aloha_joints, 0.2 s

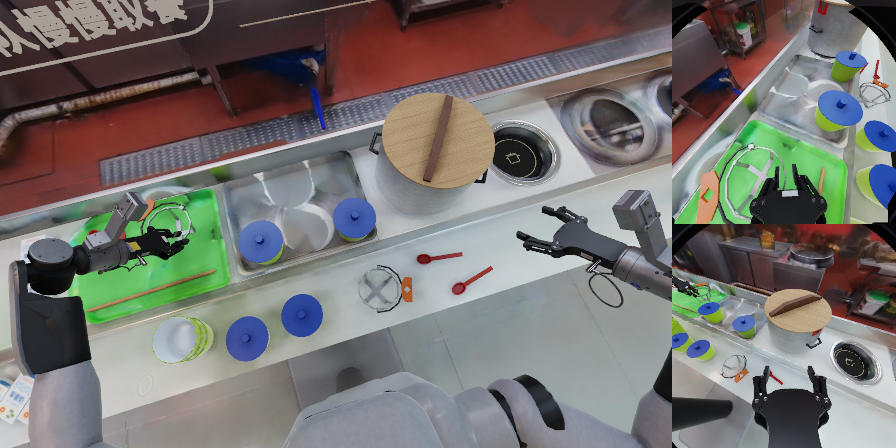R joints -64 46 106 -122 47 59 71, 262 -433 264, 76 30 -57, 38 -92 3, 70. L joints -62 58 50 -70 -22 29 -78, 534 304 82, 27 -57 -78, -90 -43 0, 24. Camera 187 4 845, 32 -11 -94, -31 -95 0
[-1.078, 1.020, 0.876, -1.225, -0.376, 0.504, -1.357, 0.34, -1.109, 0.797, 1.841, -2.122, 0.817, 1.026, 1.234, 1.00]

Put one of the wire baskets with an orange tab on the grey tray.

[-1.099, 1.012, 0.905, -1.191, -0.368, 0.474, -1.375, 0.34, -1.109, 0.797, 1.841, -2.122, 0.817, 1.026, 1.234, 1.00]
